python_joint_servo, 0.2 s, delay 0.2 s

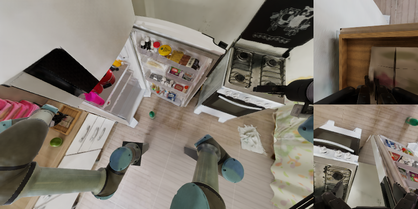R joints 44 -126 111 -96 -71 -40, 376 -373 410, 46 0 -89, 3 100 2, 87. L joints 157 -56 96 -134 -115 -9, 237 910 36, 40 -11 -91, -88 23 -42, 9. Camera 126 82 850, 31 7 -95, 9 -100 -4
right.servo_j([0.766, -2.198, 1.942, -1.674, -1.239, -0.694])
right.gripper.move(0.087)
left.servo_j([2.736, -0.982, 1.681, -2.346, -2.009, -0.150])
left.gripper.move(0.009)

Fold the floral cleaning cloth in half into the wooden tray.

left.servo_j([2.736, -1.019, 1.668, -2.297, -2.007, -0.149])
left.gripper.move(0.039)
